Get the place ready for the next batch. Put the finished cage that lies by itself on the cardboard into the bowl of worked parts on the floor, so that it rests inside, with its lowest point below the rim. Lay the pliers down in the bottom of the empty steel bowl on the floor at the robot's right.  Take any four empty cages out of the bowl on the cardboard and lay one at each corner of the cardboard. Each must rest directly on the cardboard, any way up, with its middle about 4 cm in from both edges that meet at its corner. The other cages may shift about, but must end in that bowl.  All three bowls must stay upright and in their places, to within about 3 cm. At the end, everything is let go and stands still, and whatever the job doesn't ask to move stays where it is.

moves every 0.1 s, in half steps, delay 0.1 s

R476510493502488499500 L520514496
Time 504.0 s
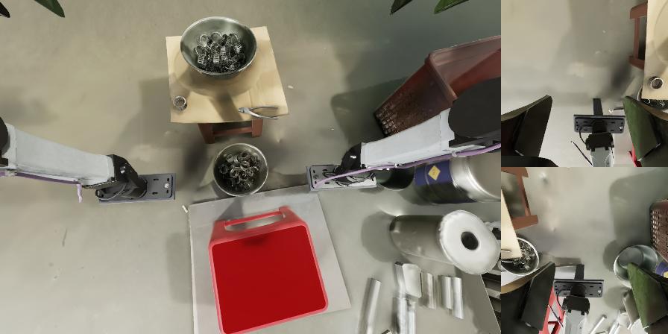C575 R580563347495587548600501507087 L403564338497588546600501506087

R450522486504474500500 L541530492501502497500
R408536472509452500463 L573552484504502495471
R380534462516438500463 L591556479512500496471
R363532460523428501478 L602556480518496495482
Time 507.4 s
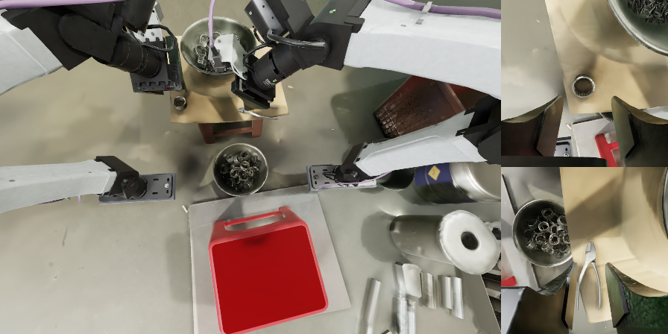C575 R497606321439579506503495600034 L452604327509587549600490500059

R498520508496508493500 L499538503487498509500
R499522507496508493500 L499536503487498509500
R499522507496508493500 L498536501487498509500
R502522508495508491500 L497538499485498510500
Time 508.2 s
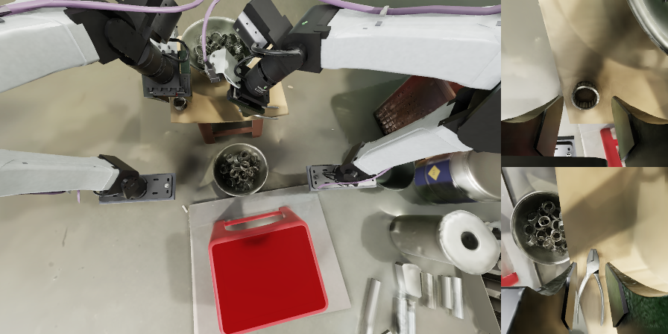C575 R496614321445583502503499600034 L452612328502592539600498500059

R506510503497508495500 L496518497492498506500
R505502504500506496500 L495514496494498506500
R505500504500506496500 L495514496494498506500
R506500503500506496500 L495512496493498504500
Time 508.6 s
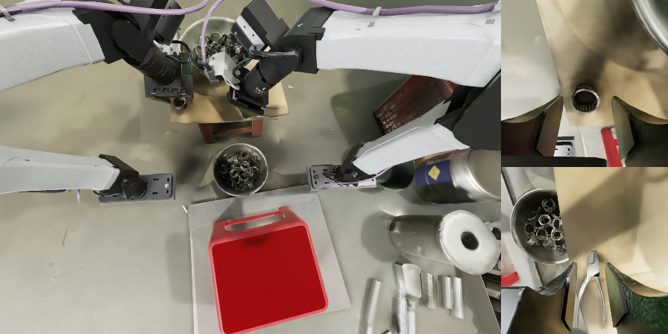C575 R496615321445584502503500600034 L452613328501592538600498501059

R507500505500506496500 L495512496493498504500
R506500506501506497500 L495510496495500503500
R506500506501506497500 L495506496
R505500504 L496502497
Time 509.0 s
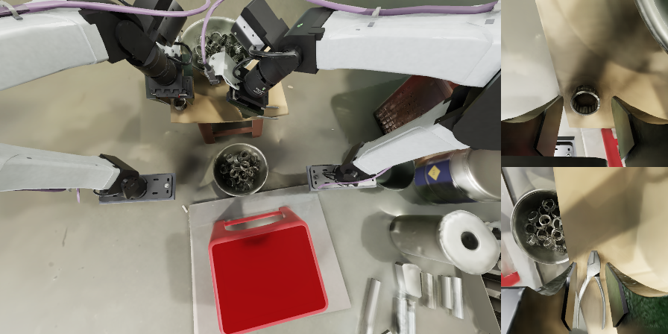C575 R496615321446584502504500600034 L452614328500593537600499501059

R506500503 L496502497
R505500502 L496502497
R504500503 L498502496
R504500503 L498502496
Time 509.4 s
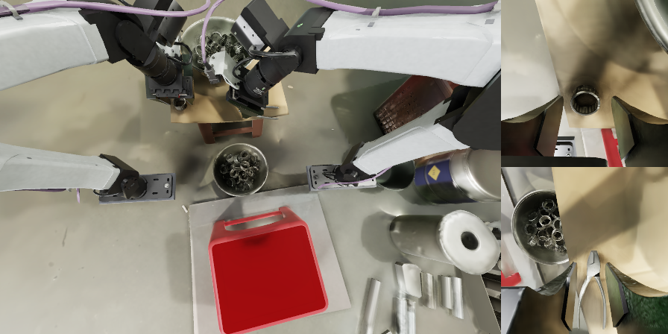C575 R496615321446584502505501600034 L452614328500593537600499501059

R505500502 L498502496
R504500503 L498502496
R504500503 L500502496
R504500503 L500502496
R504498503 L498502496
R504500503 L498502496
R504500503
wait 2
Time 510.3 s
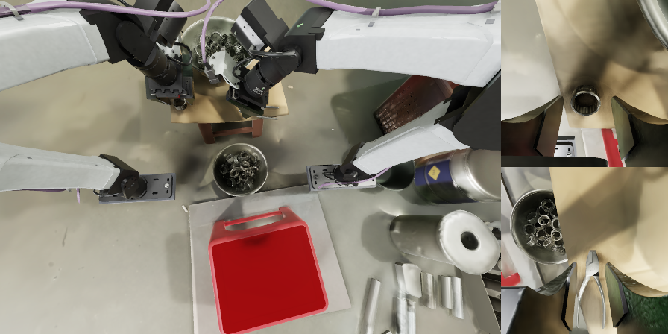C575 R496615321446584503506500600033 L452615328500593537600499501059

hold
hold
R500498496
R500498496498498501466 L500500500500500500469
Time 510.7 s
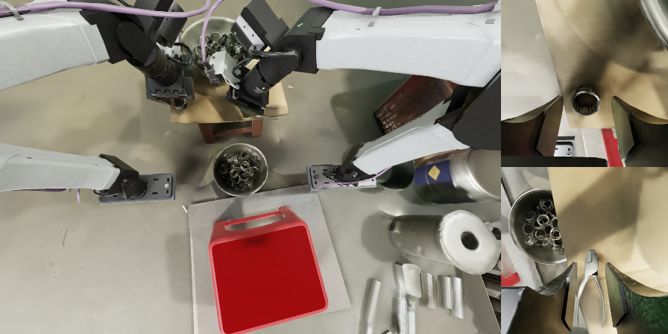C575 R497615322447584504506500600033 L452615328500593537600499501059

R500498496498498501466 L500500500500500500469
R500500496498498501483 L500500500500500500481
R499500494498498501485 L500500500500500500494
R498500496498498501485 L502500499500500500494
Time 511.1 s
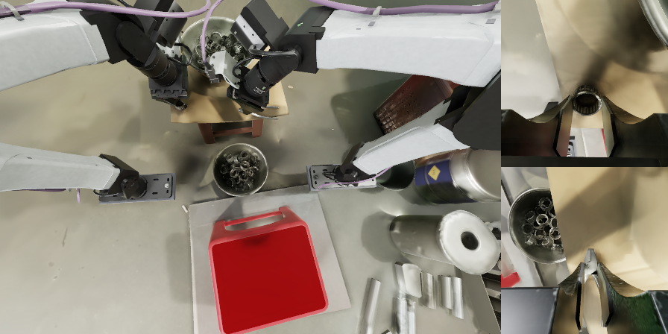C575 R497615322447585504506499600016 L452615328500593536600499501034

R499500498498500501485 L502498499500500500494
L500500500500500500504
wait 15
R499486498502498504490 L501486502505500497500
R499472498505498509490 L501470502511500494500
R508440498513498520490 L505442497524500485500
R516408500521498532490 L507414492535498477500
R552408513523510526490 L524412473533510478500
R585428527518520513490 L541428458524520485500
R623468536512530496490 L565466434508534498500
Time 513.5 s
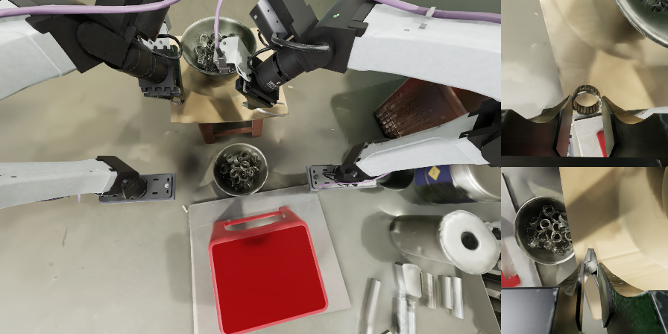C575 R503602322437577512510494599016 L455604324512587549599490493034

R648496535507532487490 L579488419502542504500
R660510528503534485490 L588498415503548505500
R664510526504532486490 L591506415503550505500
R660514519505530488490 L587526422501552506500
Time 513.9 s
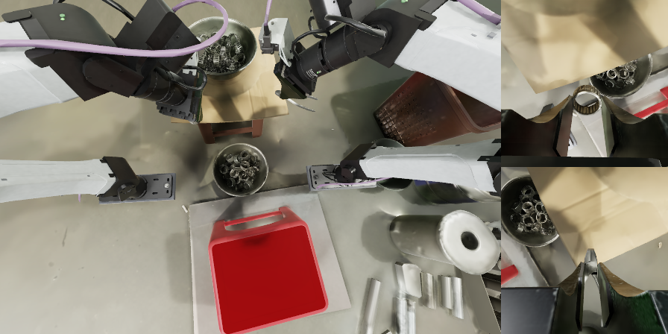C575 R528601327446581524532493595016 L469605307523589541593493463034

R658518511503528489490 L588540426501554506500
R653526502501526488490 L586558436502556504500
R648528498500524491490 L587570442503562501500
R646536490498522492490 L584586449503568496500
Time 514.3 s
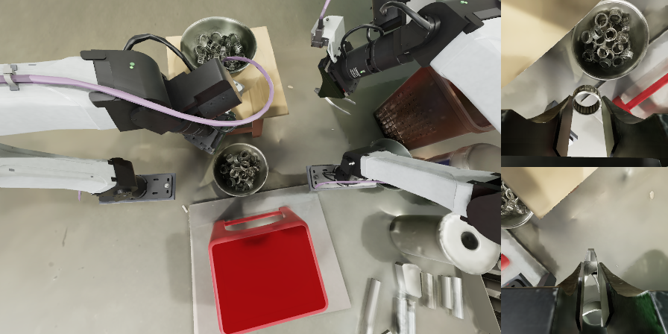C575 R555604330457584534553494584016 L479616294524592530578500437034

R645542486499520494490 L585594455502572495500
R639546480500516496490 L580604462502574490500
R634552479500516496490 L579610469501576488500
R629562474499514498490 L573612479500572487500
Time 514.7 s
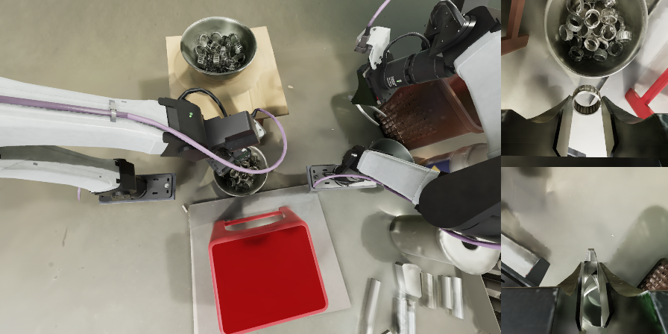C575 R580611328466585540571495570016 L484636286525595518553502415034

R627566471499516498490 L569610486500570484500
R626570469502516499490 L566588492501560481500
R629572470504516495490 L561568495502550478500
R632576471508518494490 L559530500501534477500
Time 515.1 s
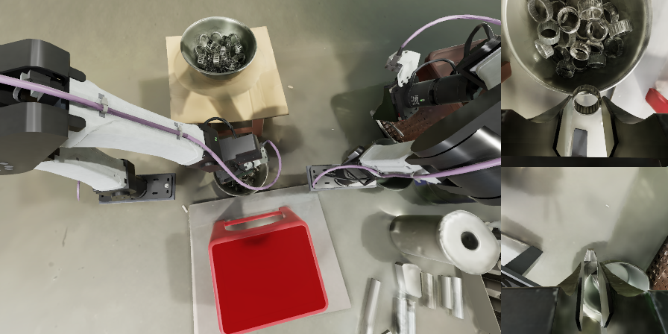C575 R601622321470586540583502556016 L486654284525596508528501404034

R633580470507520492490 L553506501502522478500
R632586466509522491490 L544494502501514481500
R633588465509524491490 L534492500500510484500
R626596469510526488490 L527494499500508487500
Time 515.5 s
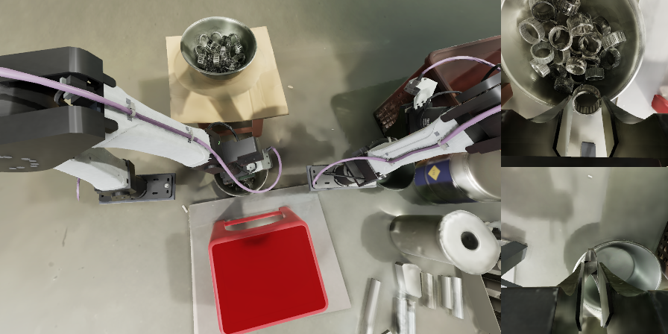C575 R619636313473585545591507541016 L489656285531595507521500402034

R620604475510526485490 L522494499501506488500
R596594485509522484490 L518496500500504491500
R578582493509518484490 L512496501502502495500
R556548502508510485490 L507498501
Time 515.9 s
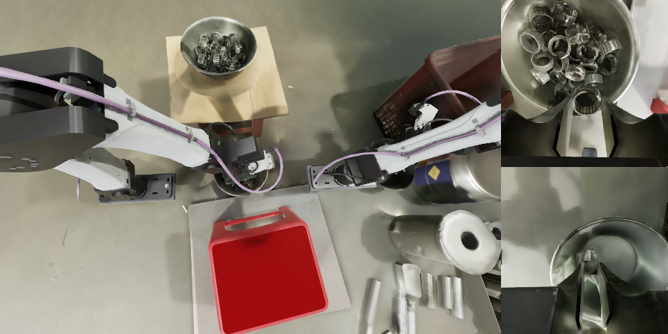C575 R631652308480585549596507528016 L492655285535594506518499402034

R538524503507506487490
R522508504504504491490
R514504501503504494490
R509504500503504496490
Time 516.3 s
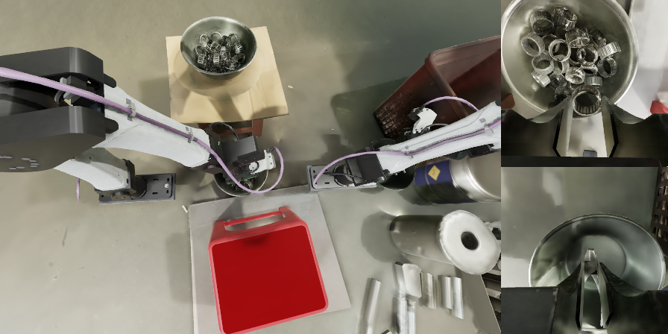C575 R634655309484584551596502527016 L492655285535593506518499402034

R506504499
R504504498
R499504498
R496504497
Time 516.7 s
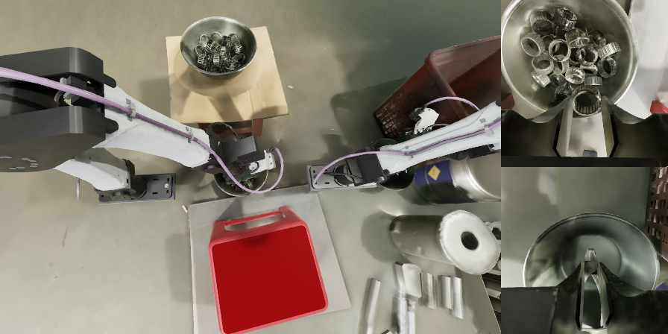C575 R636655309487584553597500526016 L492655285535593506518499402034

R495504498
R495504498
R495502498
R497502499
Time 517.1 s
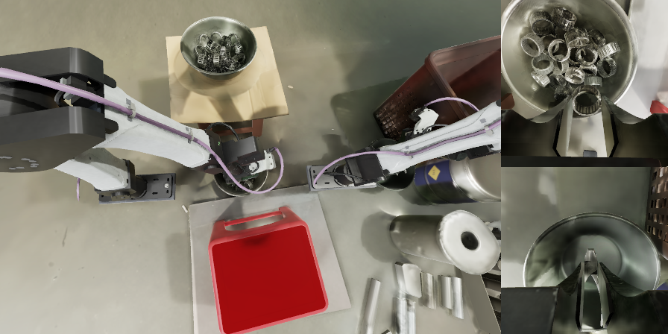C575 R636655309486584553597500525016 L492655285536593506518499402034

hold
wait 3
R503520496 L490520498
R503542494 L480542497
R506570490499498498490 L476564497498498501500
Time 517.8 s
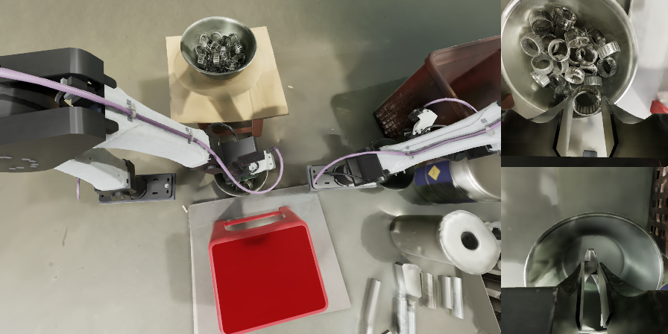C575 R635658308485584552597502524016 L491657284535593506518499402034

R510586490500496496490 L481572499
R516580492501494493490 L502560504501496493500
R520568496502492490490 L515550508502496490500
R524554498502492487490 L523528508502496487500
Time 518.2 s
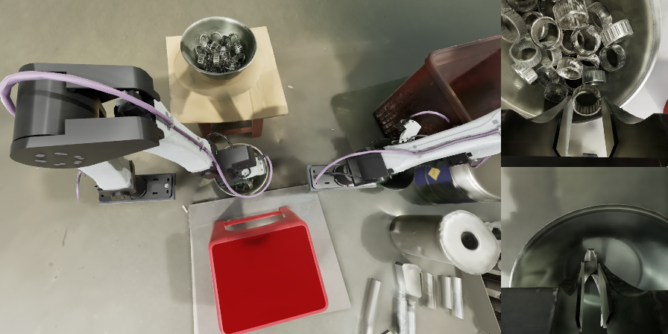C575 R633671306482583552597507524016 L485668283531595505518499402034

R526550502501494486490 L523512508502496490500
R527546504501494486490 L517500507502496490500
R527544504502494487490 L512500505502498495500
R527528504501494488490 L507502505
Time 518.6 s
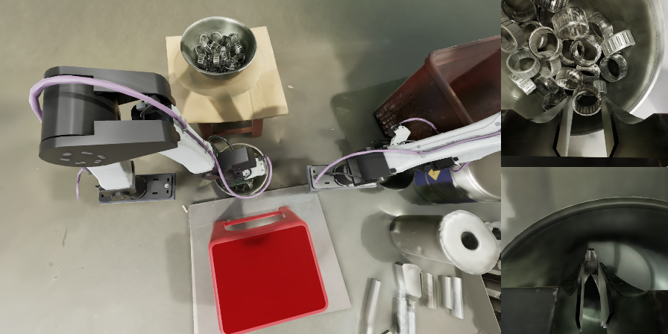C575 R633680306482584552597506524016 L488670284534594506518499402034

R527512504501494488490 L505502504
R527500504501496488490 L502502504
R524500503502496490490
R520498503501496493490
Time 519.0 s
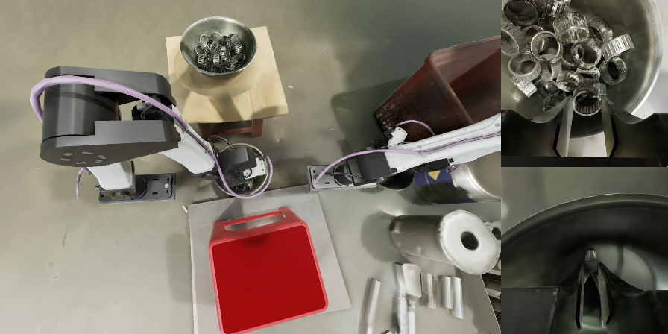C575 R634681306484584552597503524016 L488670284535593506518499402034

R517498502499496494490
R514500501499496494490
R506500499
hold
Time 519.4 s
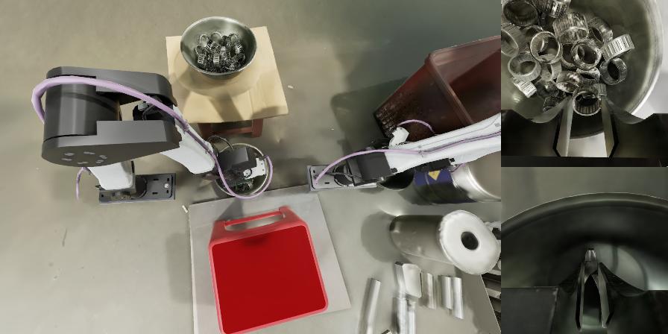C575 R636681307485584553597501525016 L488670284535593506518499402034

hold
R502500499499498498519 L500500500500498500514
R500500500498498501519 L500500500500498500513
R499500498498500501516 L500500500500498500510
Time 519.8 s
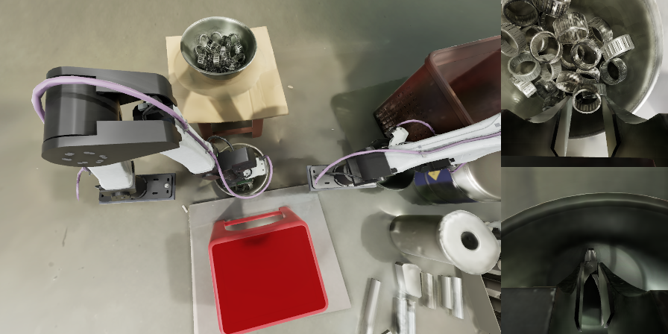C575 R636681307485584553596500526033 L488670284535593506518499402046

hold
R496500497
R496500497
R496500497
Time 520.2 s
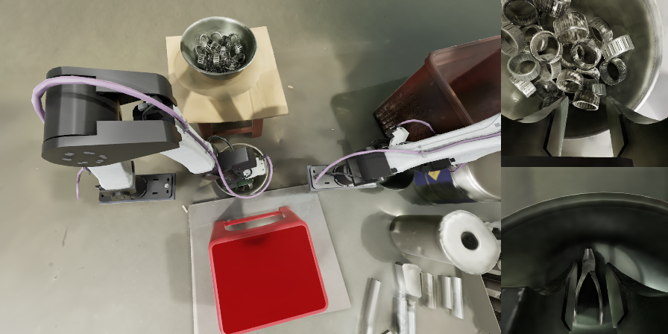C575 R637681307486584553596500526034 L488670284535593506519499402046

R496470497 L500470500
R496438497 L500440500
R496388497 L497392504499494498500
R493350499 L498354508500490496500
R469336505496500505500 L492338511501482497500
R440342507491498514500 L482338512501476502500
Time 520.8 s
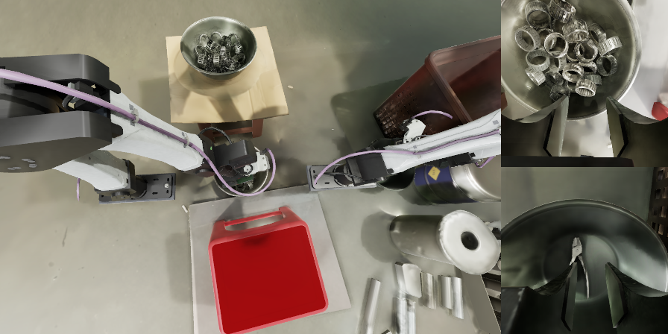C575 R642661307492584553596493526034 L491651284541591508522498402046

R411354516485498519500 L467344515499472507500
R394362522480498522500 L457348514500468509500
R392362528478500518500 L453348518500468509500
R398362525479504516500 L451346524500466509500
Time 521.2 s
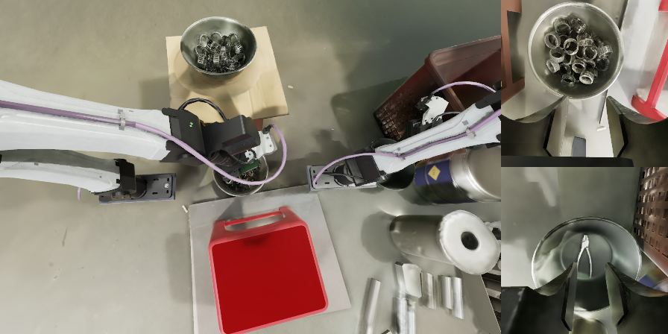C575 R631638313488587548595496532034 L492627286543589514534498406046

R397366528480508513500 L448348539501464506500
R392372528479510511500 L446350551501462506500
R385382534481512510500 L439366573502462504500
R382388538481514508500 L439376589504462503500
